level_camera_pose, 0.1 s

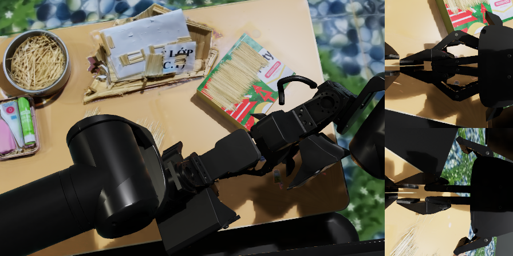R 55 929 106, -75 52 -41, -48 0 88, 0. L 24 925 89, 33 93 17, 47 0 -88, 13. Camera 1013, 0 98 19, 100 0 0
R514732276425552459452500588000 L506731272533593517547500412013

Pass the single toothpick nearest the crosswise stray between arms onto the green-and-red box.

L506731272533593517547500412017
